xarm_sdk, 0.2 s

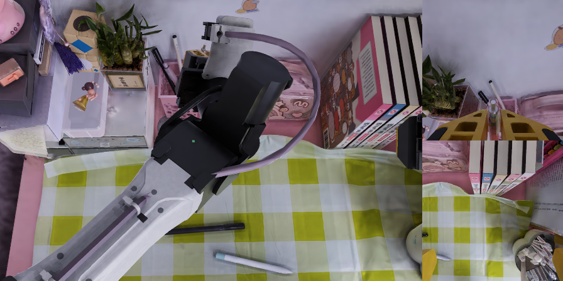R 274 -270 305, 44 3 -90, 1 -100 -3, 94. L 424 38 270, 90 20 -38, 8 -95 -31, 8. Camera 61 31 813, 39 -1 -92, -2 -100 0
right.set_servo_cartesian([274.0, -269.6, 305.0, -178.0, -26.1, -0.3])
right.set_gripper_position(850)
left.set_servo_cartesian([423.9, 37.6, 269.7, -141.0, -60.9, -30.4])
left.set_gripper_position(72)

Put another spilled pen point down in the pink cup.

right.set_servo_cartesian([274.0, -269.5, 305.2, -178.0, -26.2, -0.2])
left.set_servo_cartesian([447.4, 48.8, 274.3, -147.9, -69.8, -15.6])
left.set_gripper_position(0)
